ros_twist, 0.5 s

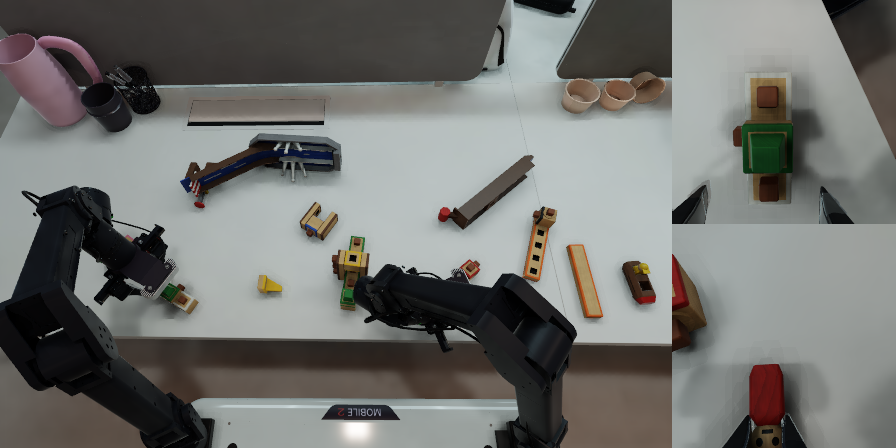R 243 -187 15, 23 -66 -71, -95 -31 -1, 17. L 277 404 89, -14 -22 -97, -87 50 1, 55. Camera 2 7 865, 46 4 -89, 1 -100 -4

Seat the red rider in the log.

right_twist: {linear: {x: 0.000, y: -0.006, z: 0.047}, angular: {x: 0.02, y: 0.01, z: -0.03}}
right_gripper: {position: 0.000}
left_twist: {linear: {x: 0.000, y: 0.000, z: 0.000}, angular: {x: 0.00, y: 0.00, z: 0.00}}
left_gripper: {position: 0.056}
